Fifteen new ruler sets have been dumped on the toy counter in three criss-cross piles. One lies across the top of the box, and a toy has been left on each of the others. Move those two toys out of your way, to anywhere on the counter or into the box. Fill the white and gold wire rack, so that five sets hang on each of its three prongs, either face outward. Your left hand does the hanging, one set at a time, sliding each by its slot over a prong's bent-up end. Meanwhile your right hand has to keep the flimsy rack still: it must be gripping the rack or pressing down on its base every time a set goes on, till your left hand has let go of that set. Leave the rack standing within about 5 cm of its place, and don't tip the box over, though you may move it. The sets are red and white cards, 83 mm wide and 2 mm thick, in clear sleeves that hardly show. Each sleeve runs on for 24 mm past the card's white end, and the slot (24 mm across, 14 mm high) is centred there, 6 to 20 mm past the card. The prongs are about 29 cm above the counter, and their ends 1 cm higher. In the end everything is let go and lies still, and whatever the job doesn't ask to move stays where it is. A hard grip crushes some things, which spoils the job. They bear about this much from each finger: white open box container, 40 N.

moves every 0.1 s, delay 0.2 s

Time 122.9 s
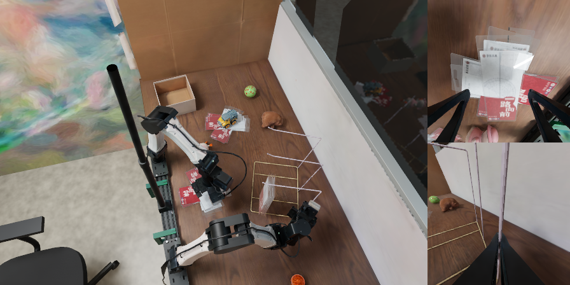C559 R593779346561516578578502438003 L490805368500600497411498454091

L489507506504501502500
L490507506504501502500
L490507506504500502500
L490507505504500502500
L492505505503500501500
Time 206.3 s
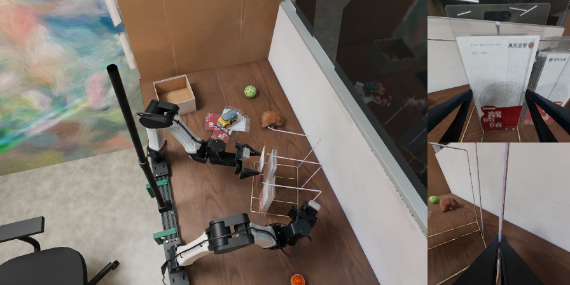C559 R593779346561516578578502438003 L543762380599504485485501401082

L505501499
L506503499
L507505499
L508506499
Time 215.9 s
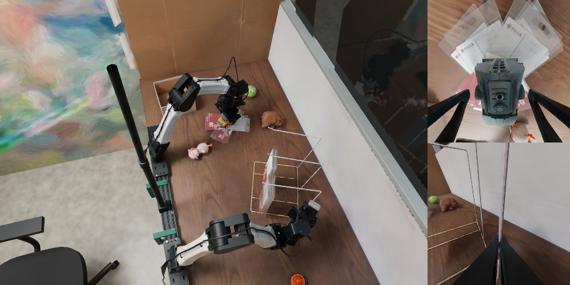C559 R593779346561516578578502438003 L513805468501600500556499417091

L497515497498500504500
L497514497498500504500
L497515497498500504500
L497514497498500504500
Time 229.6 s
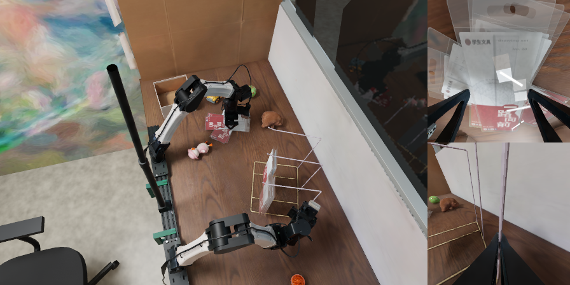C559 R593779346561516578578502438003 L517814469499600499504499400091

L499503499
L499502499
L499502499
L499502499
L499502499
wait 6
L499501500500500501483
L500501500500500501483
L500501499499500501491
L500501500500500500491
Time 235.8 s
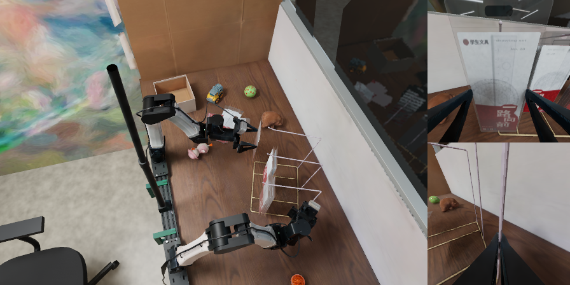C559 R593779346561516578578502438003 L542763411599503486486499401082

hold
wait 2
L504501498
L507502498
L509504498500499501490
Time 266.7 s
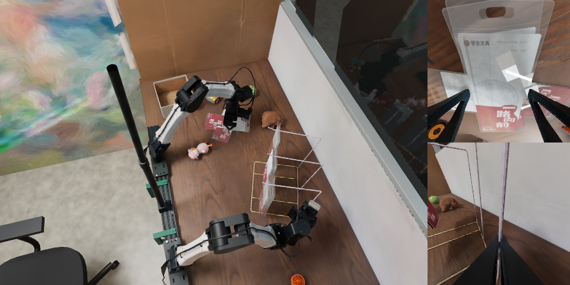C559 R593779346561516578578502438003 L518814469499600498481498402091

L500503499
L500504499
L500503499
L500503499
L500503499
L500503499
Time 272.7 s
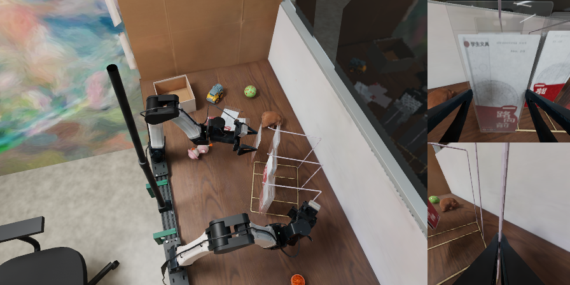C559 R593779346561516578578502438003 L543768411599507486486499401082

L500493500
L500496500
hold
hold
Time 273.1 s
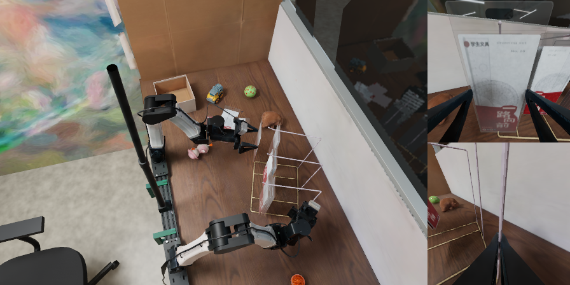C559 R593779346561516578578502438003 L543763411599503487487499401082

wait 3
L503500499
L506500499
L508500499
L509504500
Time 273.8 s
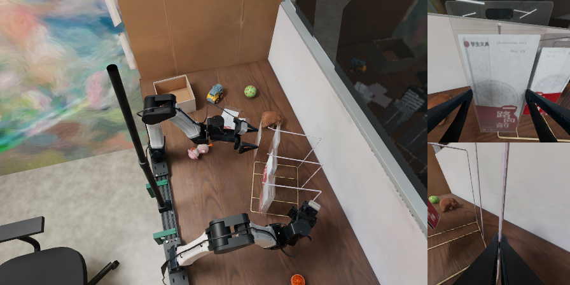C559 R593779346561516578578502438003 L543762410599502487487499401082

L510508500
L511512500500500504490
L509515499500501504490
L506516500500500504490
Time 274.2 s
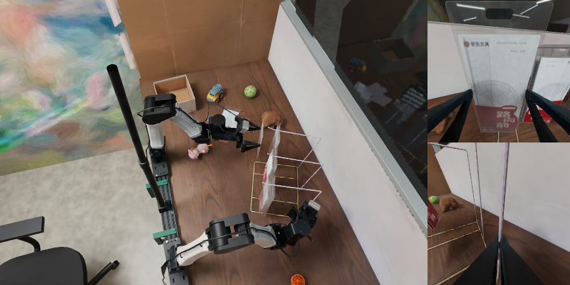C559 R593779346561516578578502438003 L545759410599499487487499401082

L504516500500500504490
L503514500500500504490
L503514500500500504490
L503514500500500503490
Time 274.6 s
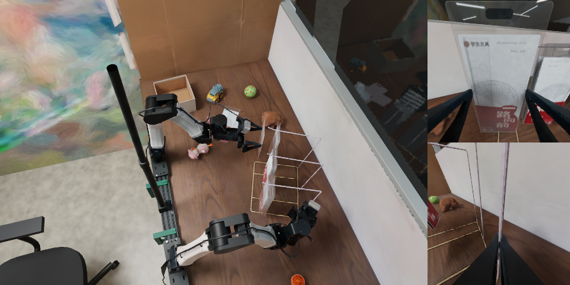C559 R593779346561516578578502438003 L546759410599499487487499401082

L503512500500500503490
L501508500
hold
hold
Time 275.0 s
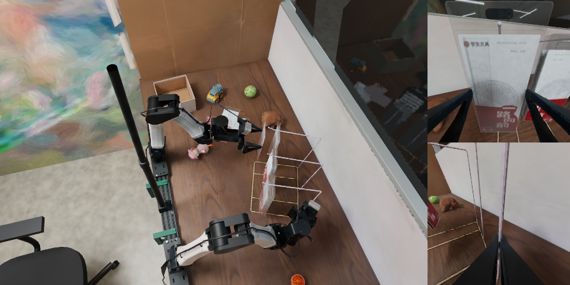C559 R593779346561516578578502438003 L547762410599502487487499401082

hold
L502501500
L504501500
L506500499
L507499499
L506499499
L506500500
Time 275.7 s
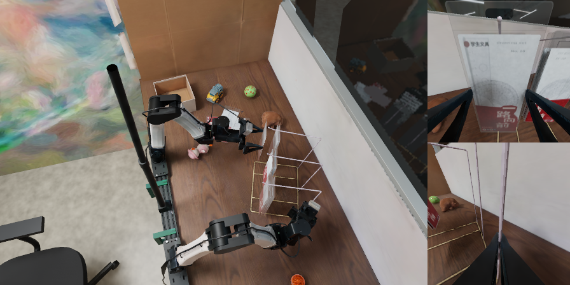C559 R593779346561516578578502438003 L548763410599502487487499401082

L507502500
L509503499
L511505498
L512505498
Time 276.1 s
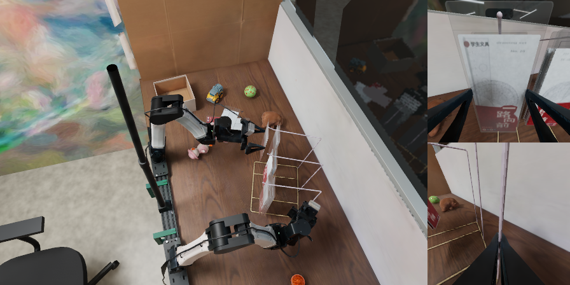C559 R593779346561516578578502438003 L551764409599503487487499401082

L512504498
L511504499
L510502499
L507500500
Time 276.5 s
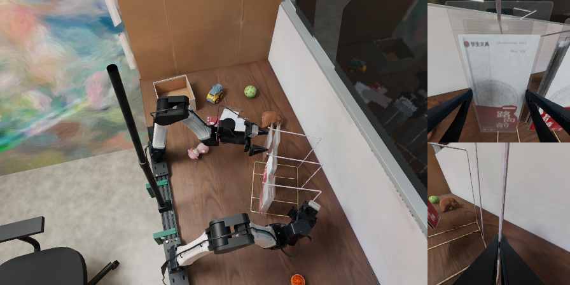C559 R593779346561516578578502438003 L555766408599503487487499401082

L506500500
L507499499
L509500499
L508500499
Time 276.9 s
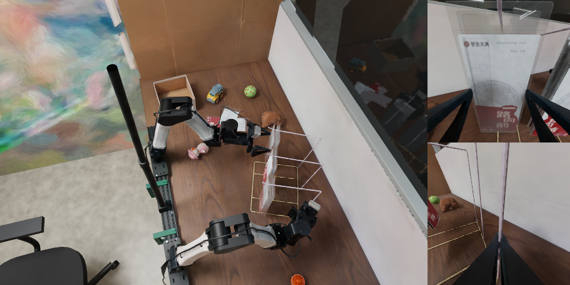C559 R593779346561516578578502438003 L557767408599503487487499401082

L505500500
L502500500
hold
hold
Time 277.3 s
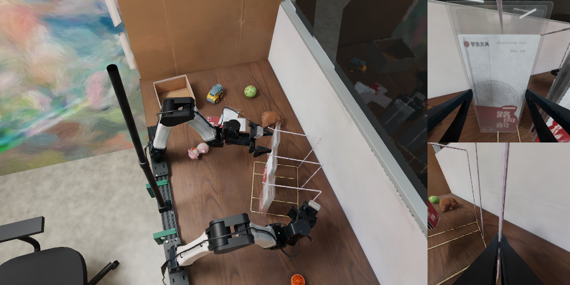C559 R593779346561516578578502438003 L559767408599503487487499401082

L501500500500500500514
L501500500500500500510
L500500500500500500507
hold
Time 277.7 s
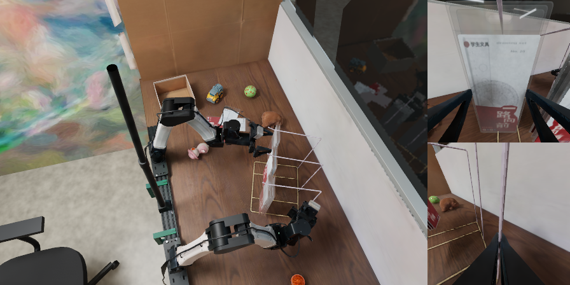C559 R593779346561516578578502438003 L559767408599502487487499401087

L491502501
L483502502
L470503503
L460500505
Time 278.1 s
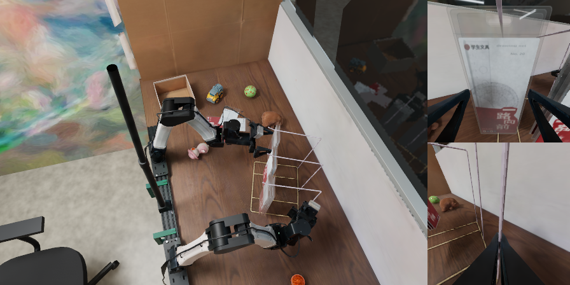C559 R593779346561516578578502438003 L559767408599502487487499401091

L462495511500496504500
L468497516501491509500
L473502523501487513500
L475503528501483514500
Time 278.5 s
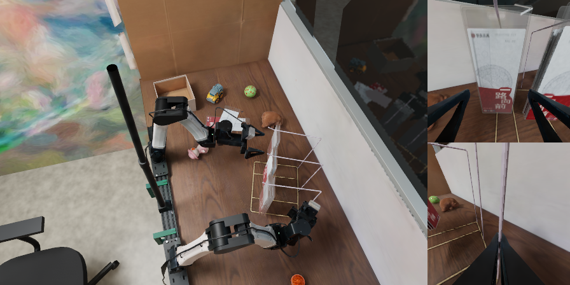C559 R593779346561516578578502438003 L549769408599508488488498401091

L476505531501482515500
L477505533500481515500
L480502535499481513500
L484496536498480511500
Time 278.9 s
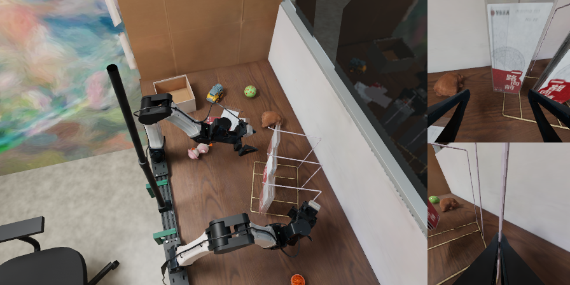C559 R593779346561516578578502438003 L541776416594533504505499400091

L487492538497480510500
L487492538496480510500
L488493538495480510500
L488494537495480509500
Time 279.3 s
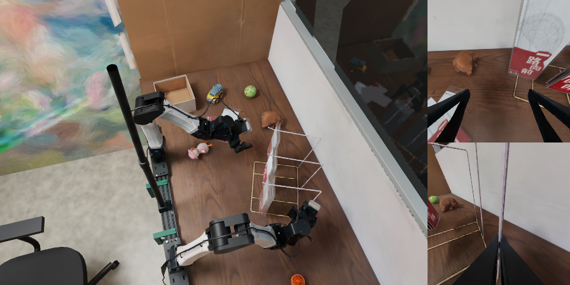C559 R593779346561516578578502438003 L535781425582553520523501403091

L488495536494480509500
L487500536493480511500
L488506536492480512500
L488509535491480512500
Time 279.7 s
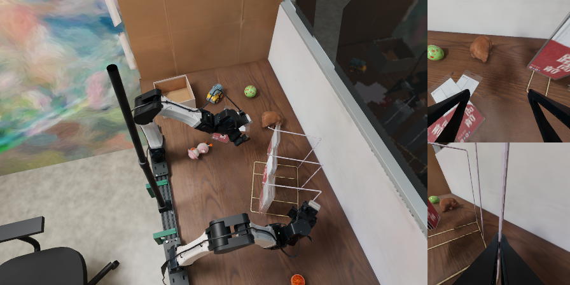C559 R593779346561516578578502438003 L531781434568567531540501409091

L488510534490480511500
L488510534490480511500
L488510533489481510500
L488511532488481510500
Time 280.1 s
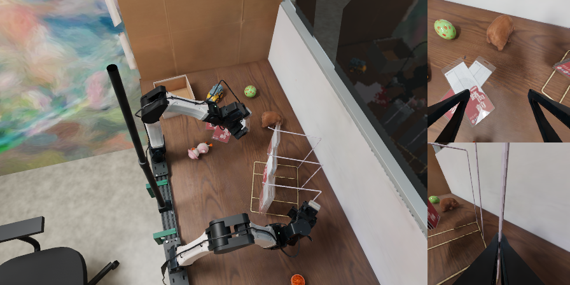C559 R593779346561516578578502438003 L527785443550579535555501417091

L489512530487481510500
L490513528486482509500
L490514526485482508500
L489514525484482508500
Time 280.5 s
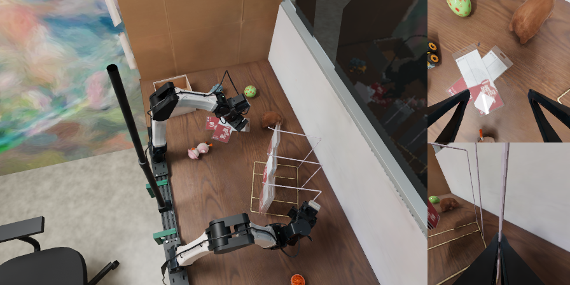C559 R593779346561516578578502438003 L523789453530589533570503429091

L489515524483482508500
L490516524483482507500
L490518523483482506500
L490518522482482505500
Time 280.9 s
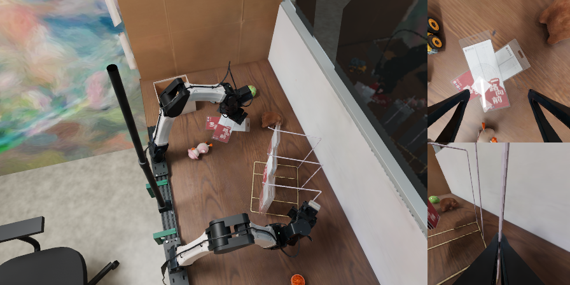C559 R593779346561516578578502438003 L519794462512597523582503443091

L491519518483483505500
L493518514485485503500
L494515510487487502500
L495513505491491501500
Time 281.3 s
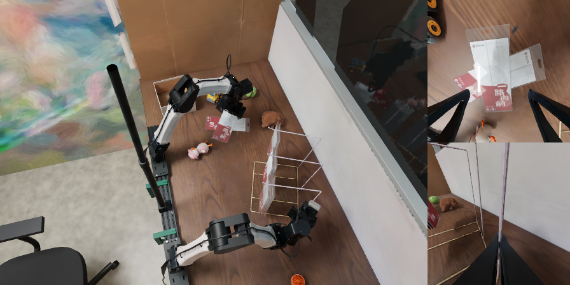C559 R593779346561516578578502438003 L516801470500600507591503460091

L496511503494495500500
L496511501496497499500
L495511501496497500500
L492513501496497501500
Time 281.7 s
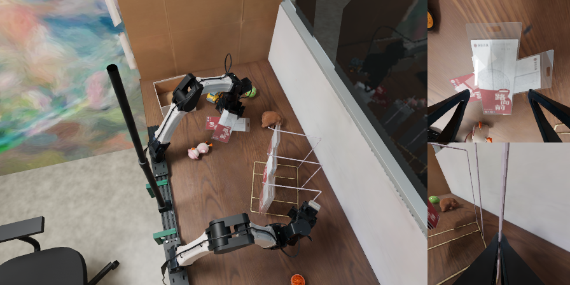C559 R593779346561516578578502438003 L516804471499600502593502464091

L490516500496498502500
L490516500496498502500
L488514498496498502500
L488512497496498502500
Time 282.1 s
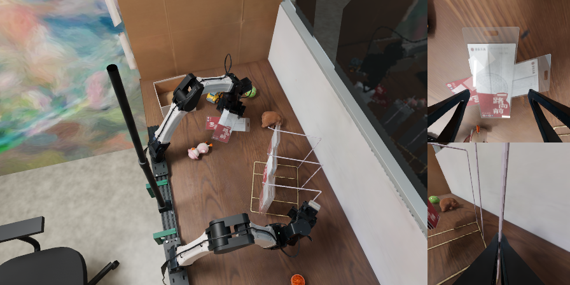C559 R593779346561516578578502438003 L517805472501600502594500465091

L488510497496498503500
L489508497496498502500
L489508498496498502500
L489508498496498502500
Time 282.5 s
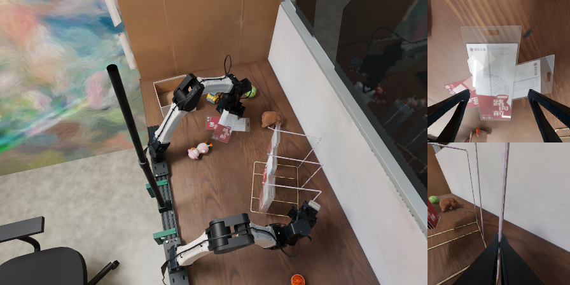C559 R593779346561516578578502438003 L517807472501600502594500465091

L491506498497499502500
L495504498
L498502498
L499501499
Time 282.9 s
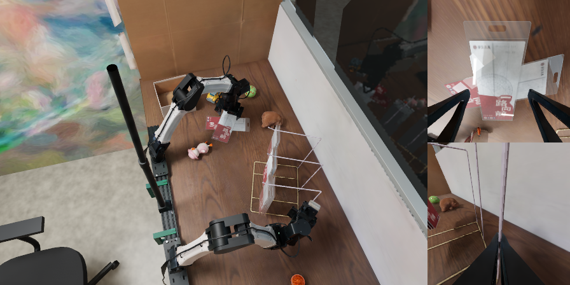C559 R593779346561516578578502438003 L515808472500600500594500467091

L499501499
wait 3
L498507499
L497512499
L496514499
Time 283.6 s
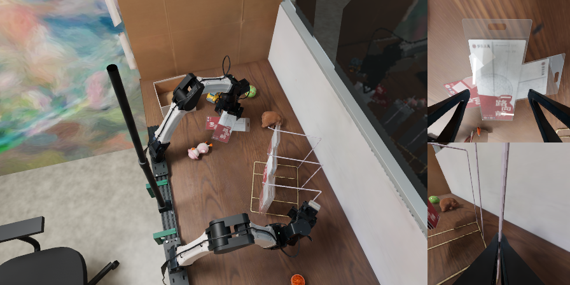C559 R593779346561516578578502438003 L514808472499600499594500467091

L498510501
L500508502
L501507502
L501506502
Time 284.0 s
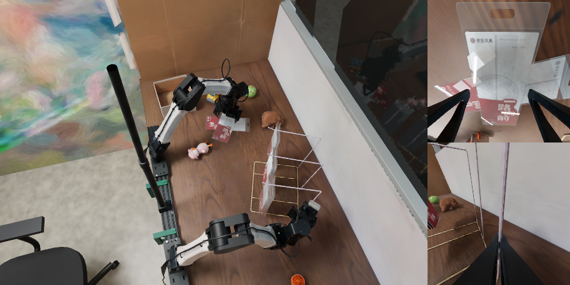C559 R593779346561516578578502438003 L513812471498600498594501467091

L501507501
L502507502
L502506502
L501504502
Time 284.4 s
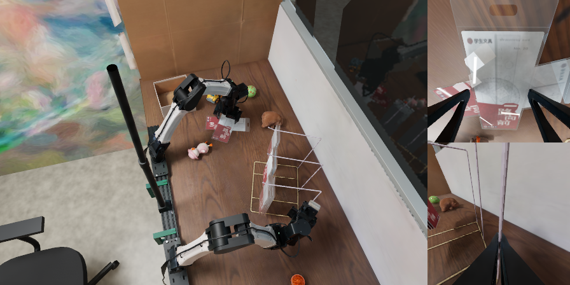C559 R593779346561516578578502438003 L513815471498600498594501467091

L501504501
L501504501
L501504501
L501504501
L500504500
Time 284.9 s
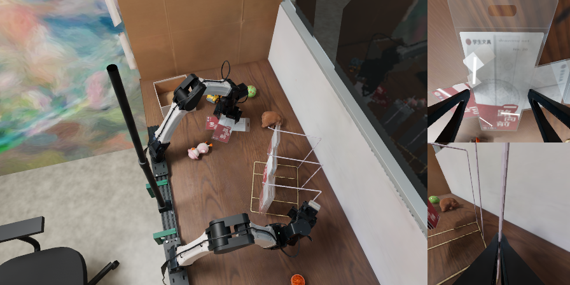C559 R593779346561516578578502438003 L513815471499600498594500467091

L499504500
L499504500
L499503500
L499503500
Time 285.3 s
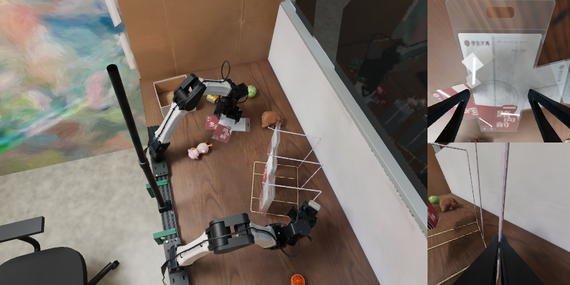C559 R593779346561516578578502438003 L513815471500600498594499466091

L499503500
L499503500
L499503500
L499503500
L499503500
L499503500500501501483
L499503500500501501483
L498503499500501501491
L498502499500501501491
L497494499500501501491
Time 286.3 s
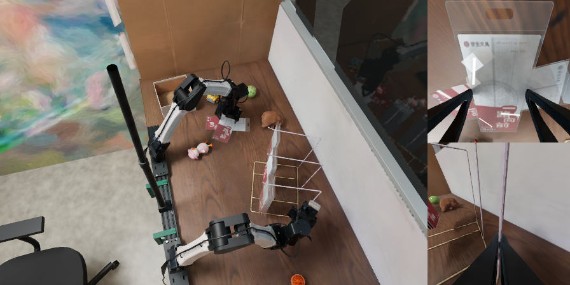C559 R593779346561516578578502438003 L514815472500600498594499466082

L497487499
L499474499
L500461500
L511452498508506496490
L525444499516511490490
L528437494521516486490
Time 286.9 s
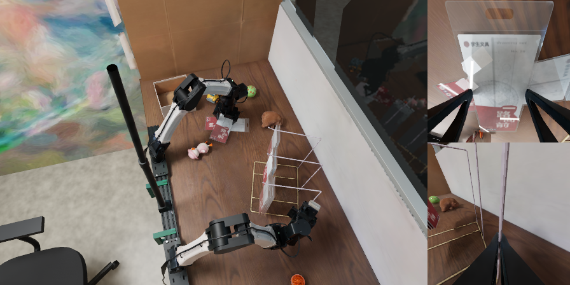C559 R593779346561516578578502438003 L510813469494600495594504466082

L529431486523519483490
L522434482522519484490
L517441481521518485490
L513447479520518485490
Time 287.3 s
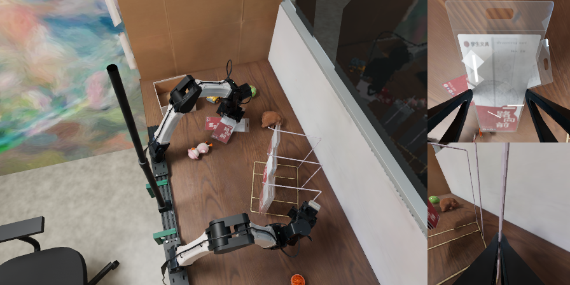C559 R593779346561516578578502438003 L518803465507599512587501450082

L512448477520518485490
L511448476519518484490
L511448475519518482490
L510449475518517482490
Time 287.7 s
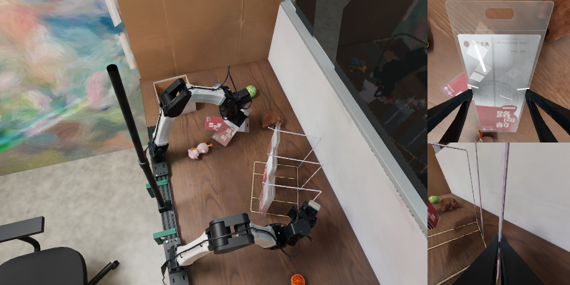C559 R593779346561516578578502438003 L522796457523594526576500435082

L509451473517517482490
L509452473516517481490
L508453472516518480490
L507454471515518480490
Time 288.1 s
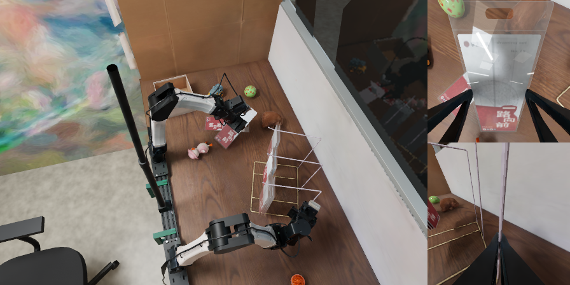C559 R593779346561516578578502438003 L525790449544584533562499422082

L507455470514518480490
L507456470512518479490
L507456469511518479490
L507457467510518479490
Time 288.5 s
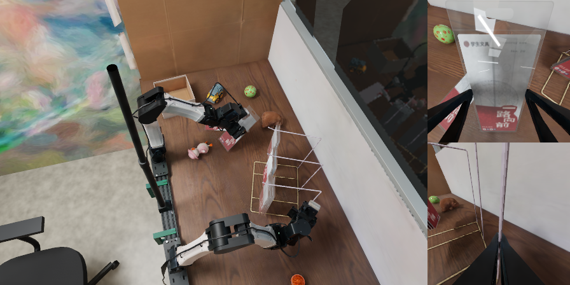C559 R593779346561516578578502438003 L528784440565569533547499412082

L508457465509519478490
L508459464507520477490
L508460463506520478490
L508461462505521478490
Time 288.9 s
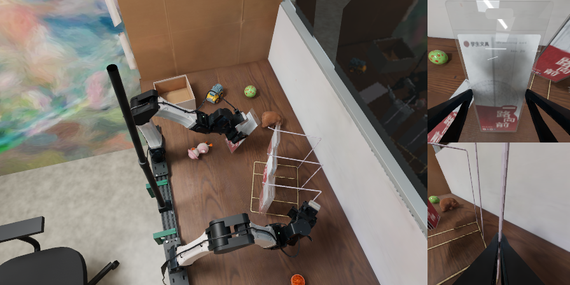C559 R593779346561516578578502438003 L530779433580553528534500406082

L509460462505521477490
L509461462504521477490
L510466462503521479490
L506477470502517486490
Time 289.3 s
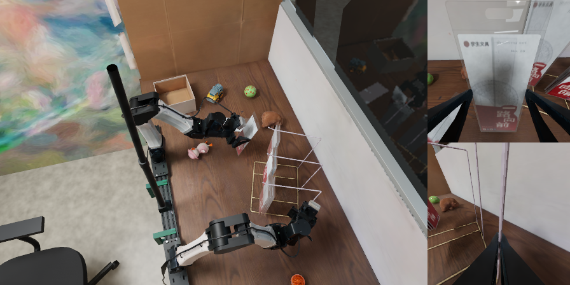C559 R593779346561516578578502438003 L534771423595528513514499401082

L506481473501516488490
L507476474500515487490
L508475475500514486490
L505478478500512489490
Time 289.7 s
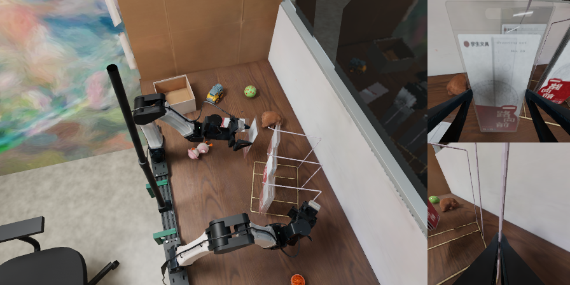C559 R593779346561516578578502438003 L537769418599517502502499400082

L505480481500510492490
L506480484500508493490
L508477485500507492490
L509474486500506492490
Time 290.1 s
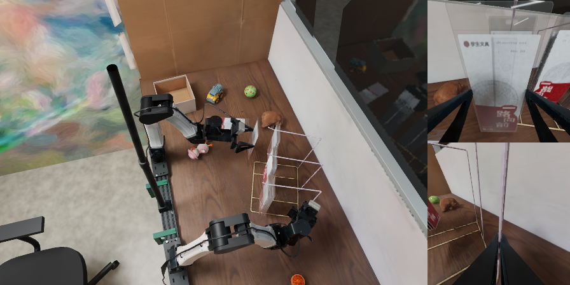C559 R593779346561516578578502438003 L539769415599510494494498400082

L511471486500506491490
L511466487500506490490
L510465489500505490490
L507464490500504490490
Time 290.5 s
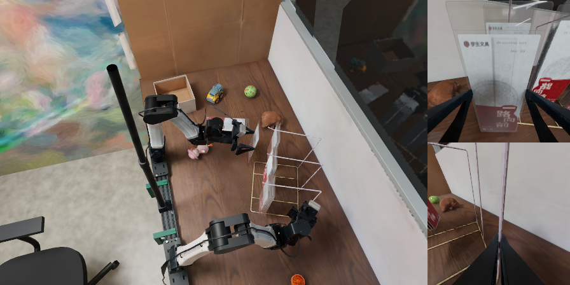C559 R593779346561516578578502438003 L541772413599511491491498400082

L506465490500504490490
L506465490501504491490
L506466490501504491490
L504471492500503493490
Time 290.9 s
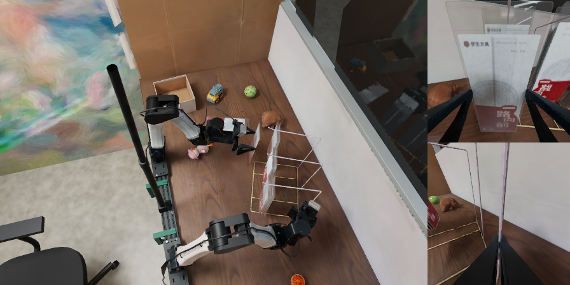C559 R593779346561516578578502438003 L541770413599509491491498400082

L501478495500502494490
L500483498500501496490
L499491499
L499495500
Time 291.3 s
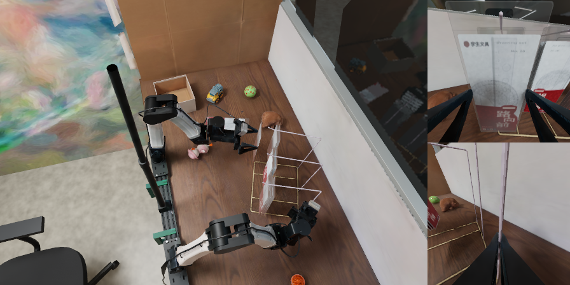C559 R593779346561516578578502438003 L543765411599504488488499401082

hold
hold
hold
L504501500
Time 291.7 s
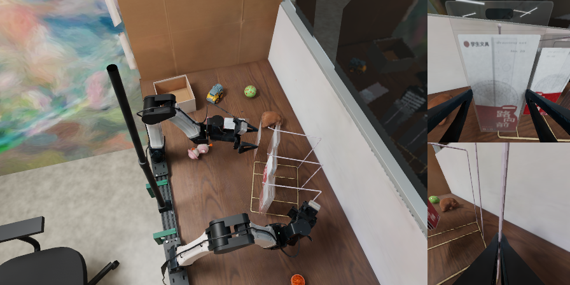C559 R593779346561516578578502438003 L543763410599502487487499401082

L507500500
L508500499
L509505499
L510509499
L511512500500499504490
